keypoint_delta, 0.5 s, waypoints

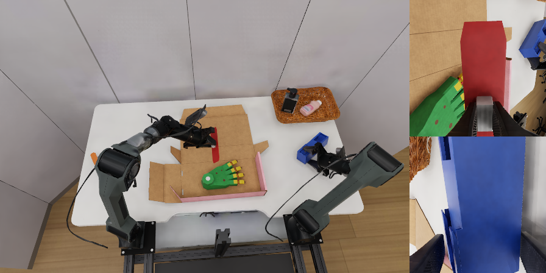R 430 1009 458, -48 65 60, 38 76 -52, 67. L 6 889 461, 73 68 5, 68 -73 4, 13. Camera 1051, -2 88 48, 100 2 0

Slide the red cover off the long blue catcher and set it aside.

R519465472491488505506512494 L500500500491510499510490500
